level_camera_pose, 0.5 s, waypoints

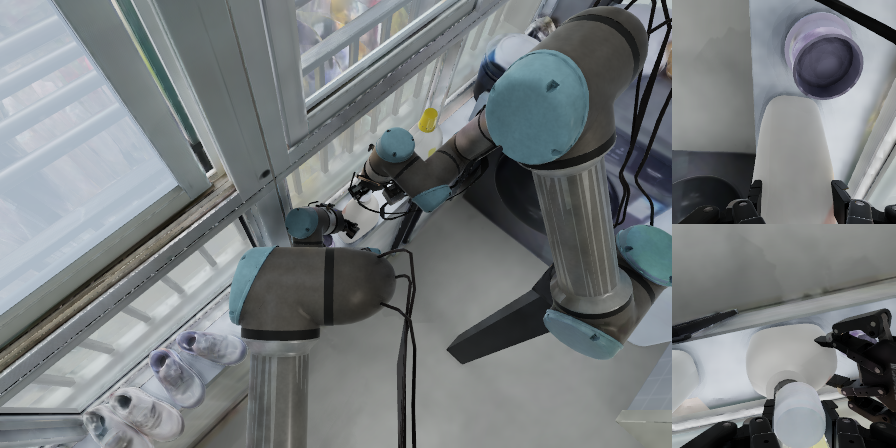R 82 979 564, -15 97 19, -85 -3 -53, 41. L 36 1108 538, 39 82 42, -73 0 68, 57. Camera 1220, 0 90 43, 100 0 0
R520745391485597519415497447041 L509777385539582542427500568057

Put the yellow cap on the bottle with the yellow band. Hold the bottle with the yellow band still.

R520745391484597518418497443001 L509777385539582542427500568019
